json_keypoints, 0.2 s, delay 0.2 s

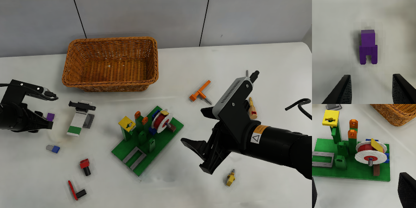R 220 -91 212, 54 60 -59, 77 -63 5, 75. L 347 323 65, 37 -11 -92, -29 -96 0, 36. Camera -1 15 684, 52 -4 -85, -9 -100 0
{"right": {"points": [155.8, -164.0, 283.1, 183.2, -61.2, 209.9, 257.0, -121.5, 215.1]}, "left": {"points": [302.0, 336.3, 175.1, 338.5, 295.8, 64.5, 354.9, 349.8, 64.6]}}

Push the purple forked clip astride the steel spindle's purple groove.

{"right": {"points": [155.8, -164.1, 283.1, 183.5, -61.6, 209.8, 256.7, -121.4, 215.0]}, "left": {"points": [311.9, 334.3, 150.6, 349.2, 293.9, 40.3, 365.6, 347.0, 40.4]}}
